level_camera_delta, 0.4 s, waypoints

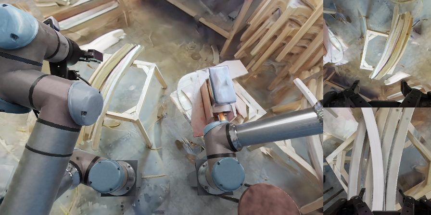R 985 843 200, -14 99 -2, 99 14 2, 68. L -268 492 399, 2 88 47, -100 1 2, 87. Camera 1018, -1 91 41, 100 1 0

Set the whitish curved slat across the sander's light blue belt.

R481602494503500497501
